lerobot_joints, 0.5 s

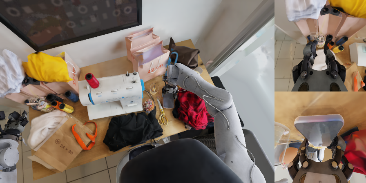R joints -8 -61 -24 -42 34 31 73, 426 -286 21, -33 13 -93, -38 -93 0, 83. L joints 101 -14 -100 -87 12 -7 -18, 511 568 272, 87 -1 -49, -1 -100 1, 21. Camera 213 23 1015, 30 -10 -95, -29 -96 0
{"right_j1.pos": -7.6, "right_j2.pos": -61.2, "right_j3.pos": -24.3, "right_j4.pos": -42.4, "right_j5.pos": 34.2, "right_j6.pos": 30.8, "right_j7.pos": 72.7, "right_grip.pos": 69, "left_j1.pos": 100.8, "left_j2.pos": -14.0, "left_j3.pos": -99.6, "left_j4.pos": -86.9, "left_j5.pos": 12.5, "left_j6.pos": -6.6, "left_j7.pos": -17.8, "left_grip.pos": 18}

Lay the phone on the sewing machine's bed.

{"right_j1.pos": -1.1, "right_j2.pos": -56.5, "right_j3.pos": -24.8, "right_j4.pos": -52.9, "right_j5.pos": 32.8, "right_j6.pos": 34.8, "right_j7.pos": 74.7, "right_grip.pos": 35, "left_j1.pos": 100.8, "left_j2.pos": -14.0, "left_j3.pos": -99.6, "left_j4.pos": -86.9, "left_j5.pos": 12.5, "left_j6.pos": -6.6, "left_j7.pos": -17.8, "left_grip.pos": 18}
